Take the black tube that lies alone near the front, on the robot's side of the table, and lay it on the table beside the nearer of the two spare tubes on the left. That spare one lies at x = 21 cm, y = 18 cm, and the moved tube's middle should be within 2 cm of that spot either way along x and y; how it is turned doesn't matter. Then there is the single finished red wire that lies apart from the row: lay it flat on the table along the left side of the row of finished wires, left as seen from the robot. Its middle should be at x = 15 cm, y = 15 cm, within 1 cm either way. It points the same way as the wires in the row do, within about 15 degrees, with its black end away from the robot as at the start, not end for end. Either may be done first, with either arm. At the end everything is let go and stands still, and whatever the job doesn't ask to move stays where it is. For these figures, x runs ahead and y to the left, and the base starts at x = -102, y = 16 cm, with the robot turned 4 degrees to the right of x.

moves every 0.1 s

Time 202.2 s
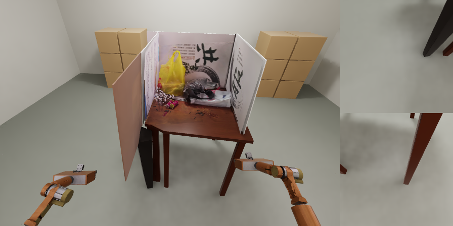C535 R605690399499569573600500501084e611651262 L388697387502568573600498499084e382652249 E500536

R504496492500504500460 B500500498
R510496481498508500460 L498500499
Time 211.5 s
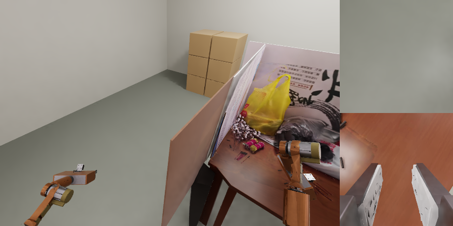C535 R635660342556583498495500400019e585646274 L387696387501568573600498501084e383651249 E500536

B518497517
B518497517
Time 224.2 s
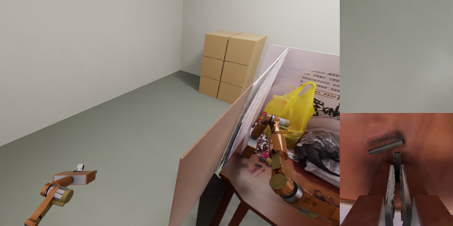C535 R601685406487599507453500412008e590619319 L386695384500568573600498502084e382651246 E500536

R500500500501500500510
hold
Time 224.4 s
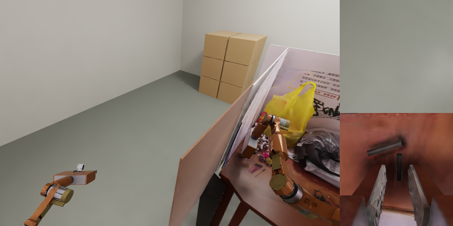C535 R602685406487599508453501412014e590619319 L386695384500568573600498502084e382651246 E500536

hold
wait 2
R502492498
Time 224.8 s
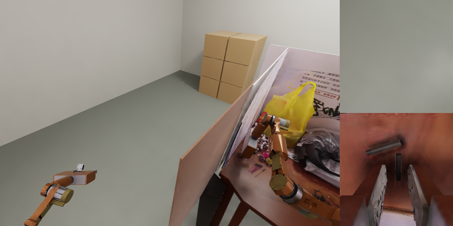C535 R602684406487599508453501412013e590619319 L386695384500568573600498502084e382651246 E500536

R503485496
R511483482500495499500
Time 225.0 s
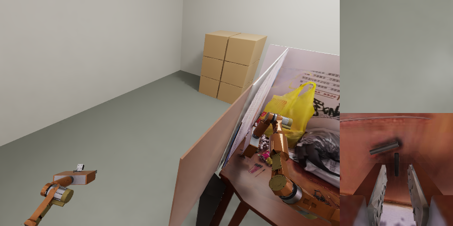C535 R603680404487599508454501411013e589620318 L386695384500568573600498502084e382651246 E500536

R519482468500490498500
R518491470500481497500
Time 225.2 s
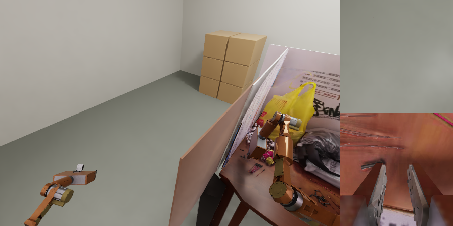C535 R608677397489599507465502406013e590623314 L386695384500568573600498502084e382651246 E500536

R514498476500473496500
R513500479500471496500
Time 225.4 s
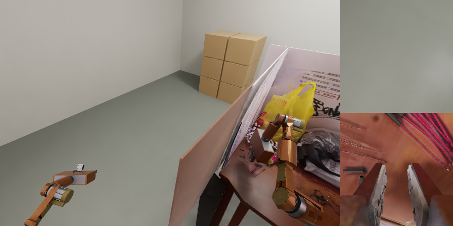C535 R610677392490599504487503401013e592626311 L386695384500568573600498502084e382651246 E500536

R513501481500471496500e519514487
R512503482500472495500
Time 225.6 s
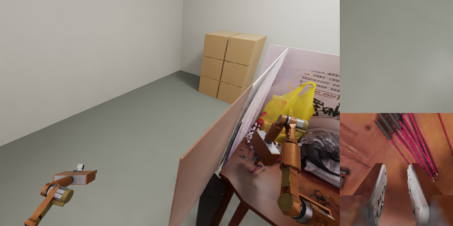C535 R612677388493600503510503401013e596629309 L386695384500568573600498502084e382651246 E500536

R513504482500471495500
R512507481500472496500
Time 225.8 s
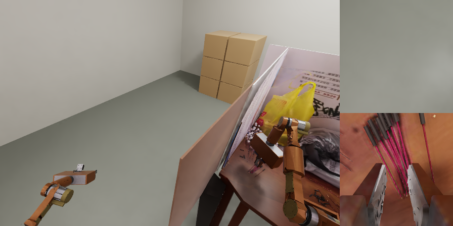C535 R615678385496600502532503405013e600632305 L386695384500568573600498502084e382651246 E500536

R513509481500474496500
R509511486500481497500
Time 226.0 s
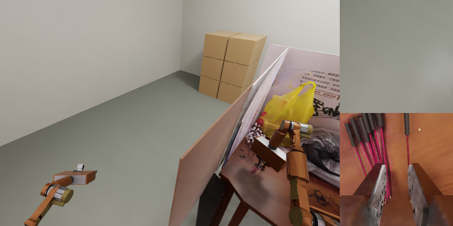C535 R617680381499600501549502413013e603634302 L386695384500568573600498502084e382651246 E500536

R505511492500489498500
R502506496500495499500
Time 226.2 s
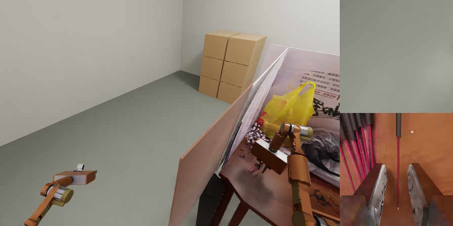C535 R618682379500600501555501416013e604636300 L386695384500568573600498502084e382651246 E500536

R501501499
hold
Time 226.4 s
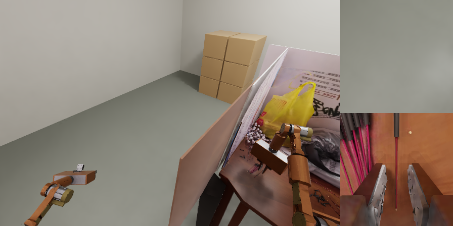C535 R618682379500600501555501416013e604636300 L386695384500568573600498502084e382651246 E500536

hold
R499502500
R499504499
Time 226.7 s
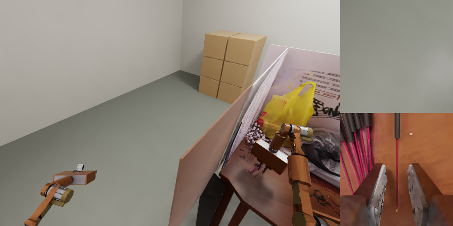C535 R618682379500600501555501416013e604636300 L386695384500568573600498502084e382651246 E500536

R499504499
R499504500
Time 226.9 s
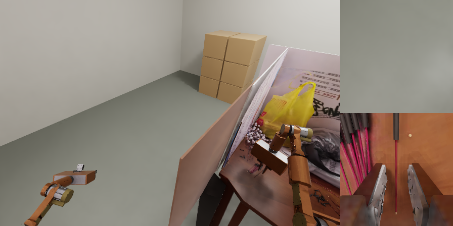C535 R618683379500600501555501417013e604636299 L386695384500568573600498502084e382651246 E500536

R499503500
R499503499
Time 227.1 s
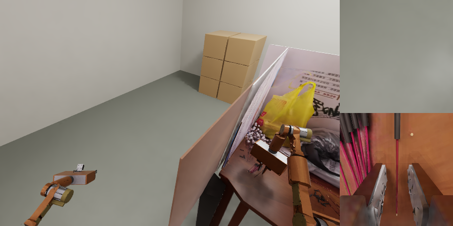C535 R618684379500600501555501417013e604636299 L386695384500568573600498502084e382651246 E500536

R500504499
R500505500
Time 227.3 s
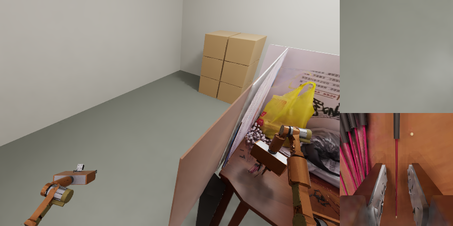C535 R618685379500600501555501417013e604636299 L386695384500568573600498502084e382651246 E500536

R499505500
R499503500
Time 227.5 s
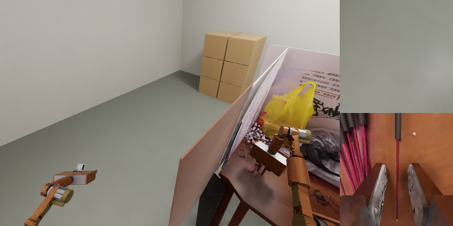C535 R618686379500600501555501417013e604637298 L386695384500568573600498502084e382651246 E500536

R500503500
R500504499
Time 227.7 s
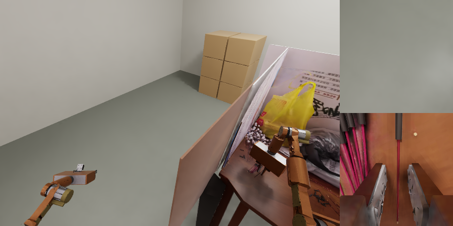C535 R618686379501600501555501417013e604637298 L386695384500568573600498502084e382651246 E500536

R500504499
R500503500
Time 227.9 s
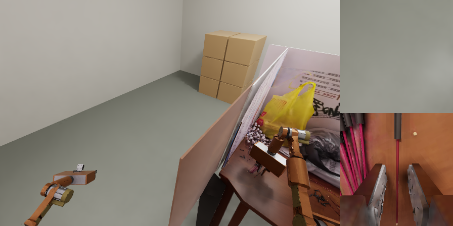C535 R618686379500600502555501417013e604637298 L386695384500568573600498502084e382651246 E500536

R500500500
hold
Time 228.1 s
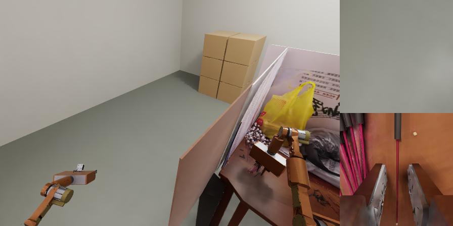C535 R618686379500600502555501417013e604637298 L386695384500568573600498502084e382651246 E500536

R500500500
R500499500
hold
R500500500500500500495
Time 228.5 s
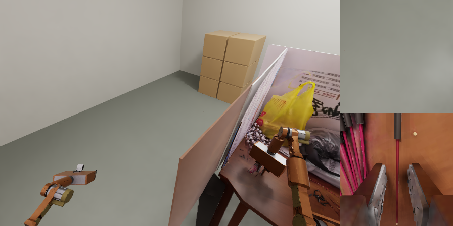C535 R618686379500600502555501417011e604637298 L386695384500568573600498502084e382651246 E500536

R500500500500500500495
R500500500500500500495
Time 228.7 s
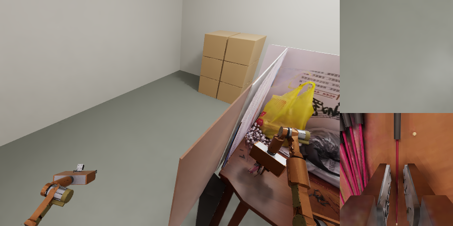C535 R618686379500600502555501417004e604637298 L386695384500568573600498502084e382651246 E500536

R500500500500500500495
hold
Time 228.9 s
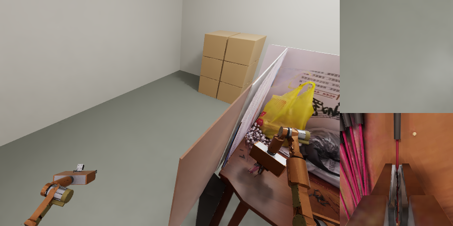C535 R618686379500600502555501417000e604637298 L386695384500568573600498502084e382651246 E500536

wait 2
R498491502
R495483504
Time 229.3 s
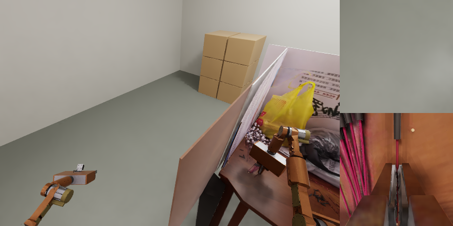C535 R617685379500600501555501417000e604636299 L386695384500568573600498502084e382651246 E500536

R481481517
R468482529
